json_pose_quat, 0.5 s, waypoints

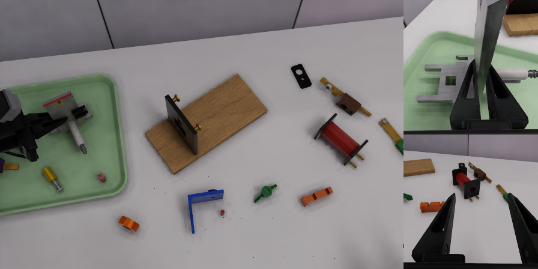R 133 -317 144, 99 10 3, 10 -99 5, 53. L 457 267 75, 33 -90 -28, -94 -35 3, 8. Camera 71 47 912, 36 -5 -93, -14 -99 0
{"right": {"position": [0.133, -0.317, 0.144], "rotation": [0.017, -0.695, -0.052, -0.717], "gripper": 0.053}, "left": {"position": [0.457, 0.267, 0.075], "rotation": [0.350, 0.662, -0.450, 0.486], "gripper": 0.008}}

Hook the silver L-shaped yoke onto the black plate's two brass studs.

{"right": {"position": [0.180, -0.232, 0.207], "rotation": [0.047, -0.631, -0.332, -0.700], "gripper": 0.049}, "left": {"position": [0.329, 0.167, 0.163], "rotation": [0.461, 0.676, -0.440, 0.370], "gripper": 0.000}}
